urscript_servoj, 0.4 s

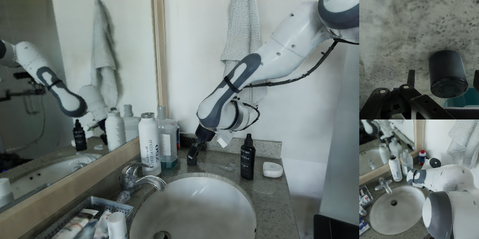R joints -41 29 21 -118 10 167 -42, 650 -226 29, 42 5 -91, -12 99 0, 72. Camera 264 448 402, 54 -81 -25, -84 -55 -3
servoj([-0.7177, 0.5061, 0.3685, -2.0562, 0.1796, 2.9212, -0.7357])
rq_move(46)

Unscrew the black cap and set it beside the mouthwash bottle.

servoj([-0.7658, 0.3398, 0.4144, -2.0918, 0.2071, 2.7883, -0.7195])
rq_move(45)
